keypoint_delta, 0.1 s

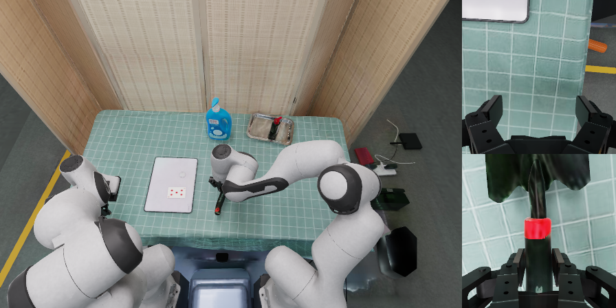R -7 1112 496, 2 100 0, 97 -2 -26, 27. L -472 1029 394, 0 100 -1, 1 -1 -100, 72. Camera 1189, 2 85 53, 100 -2 0

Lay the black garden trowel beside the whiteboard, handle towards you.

R464513507521498490470500511 L500500500
